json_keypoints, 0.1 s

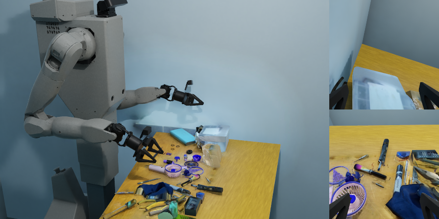R 434 -245 134, 92 0 -40, -2 -100 -3, 89. L 505 247 229, 98 1 -21, 7 -95 31, 89. Camera 934 -1610 883, -30 89 -34, 95 32 0
{"right": {"points": [323.4, -244.3, 181.3, 434.6, -190.4, 135.3, 432.8, -299.2, 132.3]}, "left": {"points": [387.9, 245.7, 254.3, 509.2, 194.8, 245.8, 501.1, 298.4, 212.0]}}

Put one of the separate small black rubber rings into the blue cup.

{"right": {"points": [323.3, -244.3, 181.2, 434.4, -190.4, 135.2, 432.7, -299.2, 132.2]}, "left": {"points": [415.7, 246.9, 291.2, 537.7, 196.9, 293.2, 531.8, 300.4, 258.8]}}
